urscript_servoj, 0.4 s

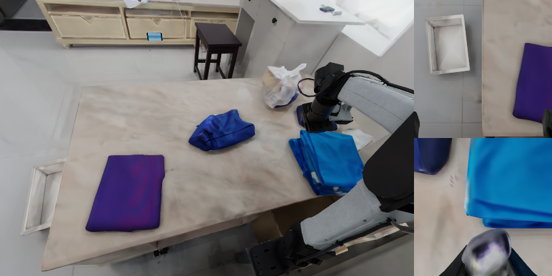R joints -26 100 81 -51 20 73, 329 -516 580, 13 -44 -89, -96 17 -22, 26. L joints 14 77 98 -84 7 11, 275 336 756, 47 0 -88, 2 -100 1, 98. Camera 55 -1 1011, 54 -24 -80, -25 -96 12
servoj([-0.4554, 1.7525, 1.4065, -0.8891, 0.3425, 1.2767]) # right
rq_move(188) # right
servoj([0.2373, 1.3427, 1.7144, -1.4606, 0.1159, 0.1851]) # left
rq_move(0) # left

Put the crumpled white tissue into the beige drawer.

servoj([-0.5685, 1.5269, 1.2231, -0.8811, 0.2636, 1.1253]) # right
rq_move(196) # right
